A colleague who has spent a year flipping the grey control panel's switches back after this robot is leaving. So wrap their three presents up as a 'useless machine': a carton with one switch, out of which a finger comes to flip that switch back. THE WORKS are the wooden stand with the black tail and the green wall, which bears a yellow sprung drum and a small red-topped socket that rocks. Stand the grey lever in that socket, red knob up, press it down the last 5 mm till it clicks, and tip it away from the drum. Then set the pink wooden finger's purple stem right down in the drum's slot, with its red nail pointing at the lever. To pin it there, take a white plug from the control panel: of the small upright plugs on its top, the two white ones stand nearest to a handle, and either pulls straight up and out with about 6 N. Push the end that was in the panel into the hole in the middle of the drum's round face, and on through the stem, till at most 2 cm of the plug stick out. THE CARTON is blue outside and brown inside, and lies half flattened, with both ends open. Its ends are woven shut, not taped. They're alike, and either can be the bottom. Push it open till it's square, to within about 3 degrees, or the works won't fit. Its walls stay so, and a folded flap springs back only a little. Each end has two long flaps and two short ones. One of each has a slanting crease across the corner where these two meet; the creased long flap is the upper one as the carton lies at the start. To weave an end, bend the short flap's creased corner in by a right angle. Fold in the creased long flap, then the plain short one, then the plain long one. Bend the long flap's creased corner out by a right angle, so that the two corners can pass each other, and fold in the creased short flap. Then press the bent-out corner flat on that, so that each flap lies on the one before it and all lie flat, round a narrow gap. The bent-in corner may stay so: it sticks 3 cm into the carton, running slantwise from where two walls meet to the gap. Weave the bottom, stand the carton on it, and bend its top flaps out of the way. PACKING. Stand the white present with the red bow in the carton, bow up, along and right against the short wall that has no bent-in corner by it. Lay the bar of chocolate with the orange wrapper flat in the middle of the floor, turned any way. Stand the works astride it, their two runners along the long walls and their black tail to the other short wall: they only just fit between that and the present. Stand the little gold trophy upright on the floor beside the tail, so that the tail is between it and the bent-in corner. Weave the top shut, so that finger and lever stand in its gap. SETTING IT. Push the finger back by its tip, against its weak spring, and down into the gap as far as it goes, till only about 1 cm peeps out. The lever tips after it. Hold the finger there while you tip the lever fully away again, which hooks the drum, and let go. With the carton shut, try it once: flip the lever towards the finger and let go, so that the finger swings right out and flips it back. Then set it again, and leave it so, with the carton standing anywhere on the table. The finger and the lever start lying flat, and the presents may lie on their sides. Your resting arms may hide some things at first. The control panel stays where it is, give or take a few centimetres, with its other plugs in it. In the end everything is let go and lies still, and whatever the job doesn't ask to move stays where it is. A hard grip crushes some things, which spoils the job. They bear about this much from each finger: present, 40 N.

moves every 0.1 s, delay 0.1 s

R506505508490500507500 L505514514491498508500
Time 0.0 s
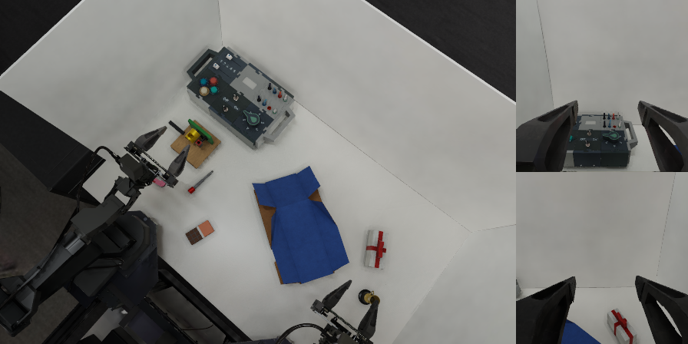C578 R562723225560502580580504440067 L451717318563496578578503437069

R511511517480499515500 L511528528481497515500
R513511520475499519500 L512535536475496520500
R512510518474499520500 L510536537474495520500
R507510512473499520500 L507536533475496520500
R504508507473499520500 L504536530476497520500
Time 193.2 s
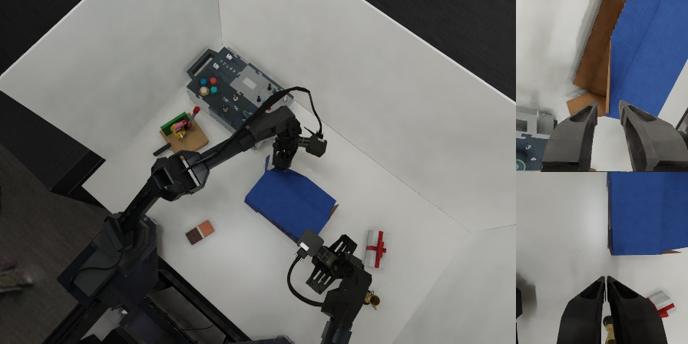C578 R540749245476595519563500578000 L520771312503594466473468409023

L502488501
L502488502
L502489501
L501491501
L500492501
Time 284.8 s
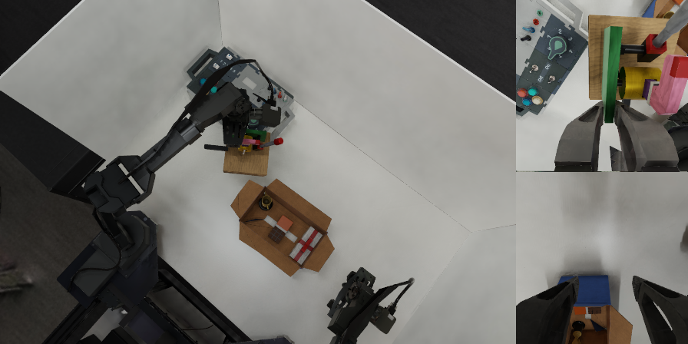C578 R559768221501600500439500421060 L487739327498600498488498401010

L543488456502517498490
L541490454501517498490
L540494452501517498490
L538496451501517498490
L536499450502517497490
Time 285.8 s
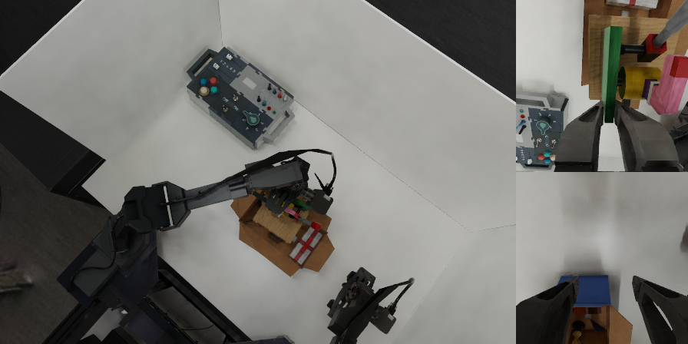C578 R559768221501600500439500421060 L518746286496600500444498417010

L507516486501504497490
L502504496
L501495499
L501492499
L501491499
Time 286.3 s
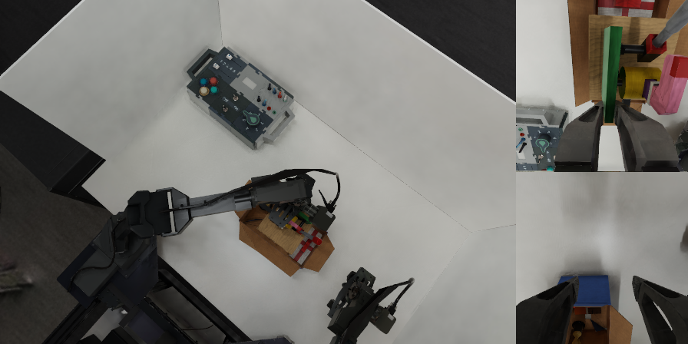C578 R559768221501600500439500421060 L521753281497600501440499420010

L501491499
L500492500
L501492500
L501492500
L501492499
L501494499
L500496500
L500498500
hold
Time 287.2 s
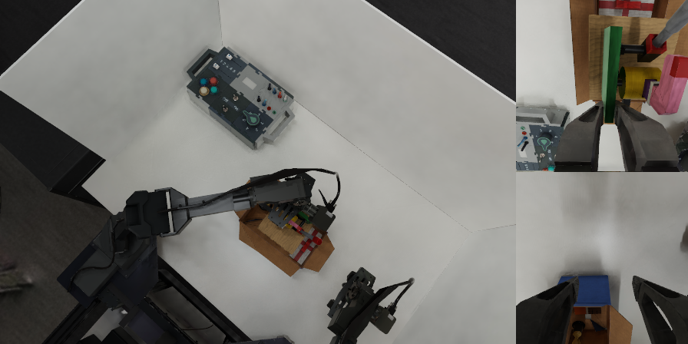C578 R559768221501600500439500421060 L521752281499600501440500420010

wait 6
L501507498499500500490
L502515497
L502520496497500501490
L500522495497500502490
L500521496497500502490
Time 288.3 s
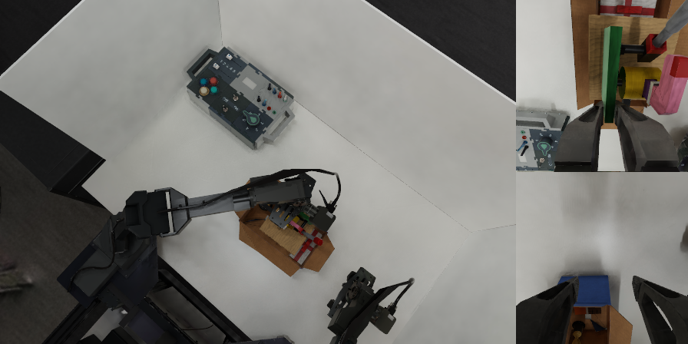C578 R559768221501600500439500421060 L522754280501600500440501420010

L499519497498500502490
L498518498498500503490
L498518498498500503490
L498520498498500503490
L499521498498500503490
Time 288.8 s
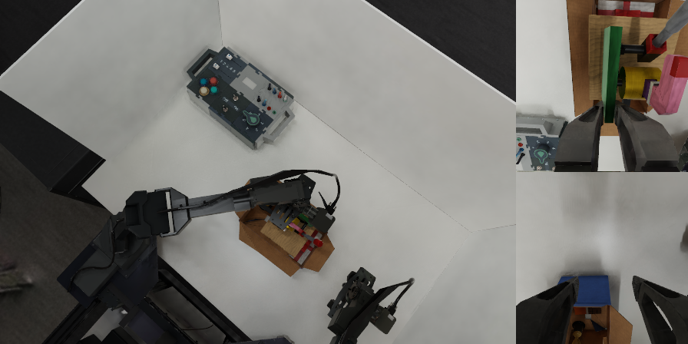C578 R559768221501600500439500421060 L523756279502600498439500421010

L498522498498500504490
L498520499498500504490
L497518499499500504490
L497516500499499504490
L497516499499499504490
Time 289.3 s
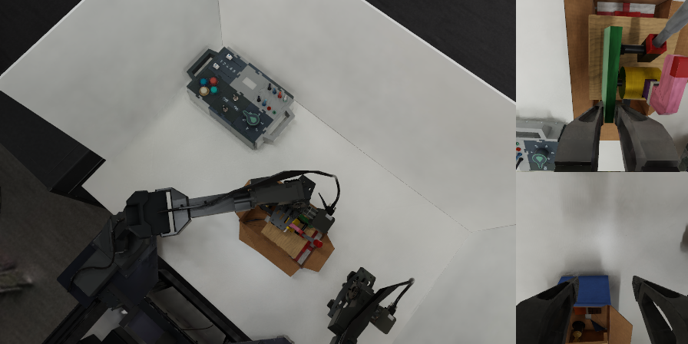C578 R559768221501600500439500421060 L523758279503600497439500421010

L497516499499499504490
L497516499499500504490
L498512500499500503490
L498507500
L499503500
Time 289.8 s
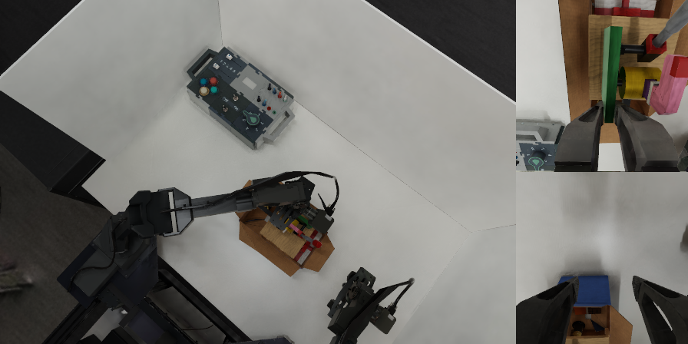C578 R559768221501600500439500421060 L523762278500600497439497421010

hold
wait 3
L501502500
L501505500
L501507500
L500508500
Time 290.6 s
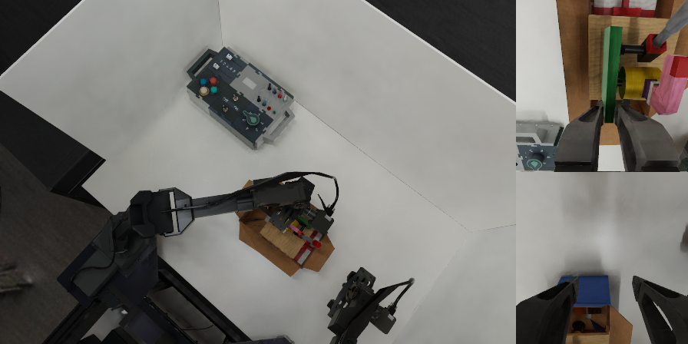C578 R559768221501600500439500421060 L523763278500600497439497421010

L500508500
L500508500
L500508500
L499509500
L499508500
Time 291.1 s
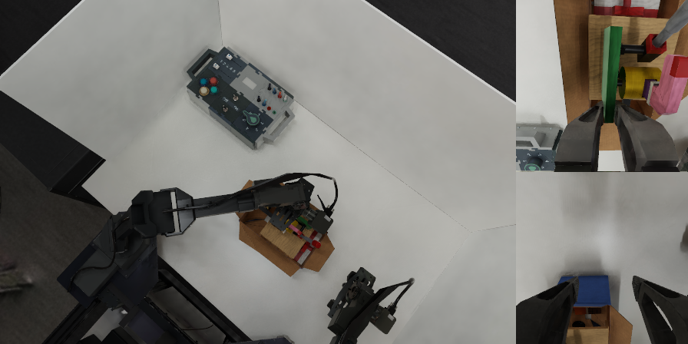C578 R559768221501600500439500421060 L523766278500600497439497421010

L500507500
L500508501
L499508501
L499507501
L498508501
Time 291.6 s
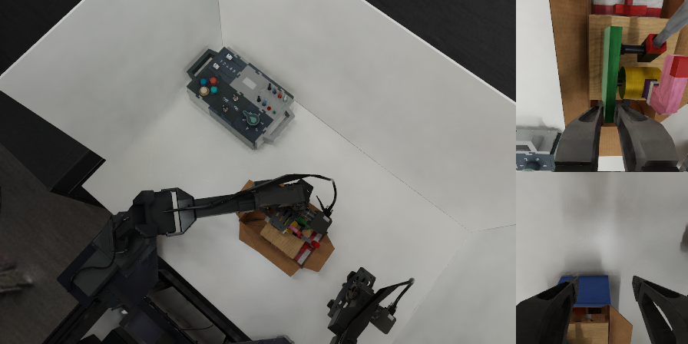C578 R559768221501600500439500421060 L523770278500600497439497421010

L498507501
L498508502
L498508502
L498507502
L497507503
